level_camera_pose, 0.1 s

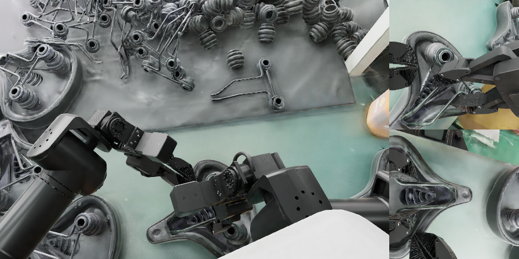R 22 798 75, -31 94 -15, -31 5 95, 48. L -9 811 148, 64 71 -30, -43 1 -90, 0. Camera 908, 0 95 32, 100 0 0
R505699269469594485469505595048 L498703287564571470457501410000

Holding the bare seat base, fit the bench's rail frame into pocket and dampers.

R506701269464593487468500595004
